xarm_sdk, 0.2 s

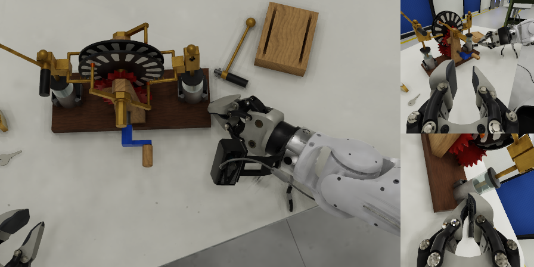R 515 -70 63, 75 63 -19, 51 -37 78, 0. L 389 231 169, 58 -82 3, -82 -58 0, 25. Camera 204 50 925, 30 -9 -95, -29 -96 0
right.set_servo_cartesian([515.2, -69.8, 63.1, 103.6, -36.8, 121.5])
right.set_gripper_position(0)
left.set_servo_cartesian([389.4, 231.1, 168.8, -4.0, -88.0, 129.2])
left.set_gripper_position(167)

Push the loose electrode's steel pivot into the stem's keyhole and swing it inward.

right.set_servo_cartesian([520.2, -77.4, 66.8, 105.0, -29.5, 126.7])
left.set_servo_cartesian([389.4, 231.2, 169.0, -4.4, -88.1, 129.6])
left.set_gripper_position(171)
